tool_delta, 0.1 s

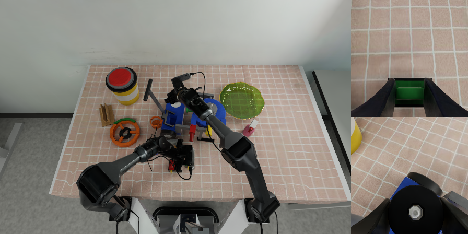R -17 786 542, -27 76 59, 91 0 42, 48. L 42 863 237, 56 83 -4, -6 -1 -100, 28. Camera 947, -2 88 47, 100 2 0

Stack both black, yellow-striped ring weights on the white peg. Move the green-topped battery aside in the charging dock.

R500500500500500500457 L505497497502502500472
